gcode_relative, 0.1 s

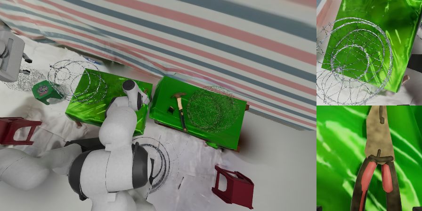R 558 -29 42, 1 0 -100, -14 -99 0, 77. L 441 408 429, 0 0 -100, -91 -42 0, 45. Camera 384 -265 900, 20 7 -98, 36 -93 0

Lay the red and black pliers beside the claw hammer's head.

T1 G91 G1 X6.0 Y-2.6 Z-3.3 A0.0 B0.0 C-0.5 S78.0
T2 G91 G1 X0.0 Y0.0 Z0.0 A0.0 B0.0 C0.0 S45.2
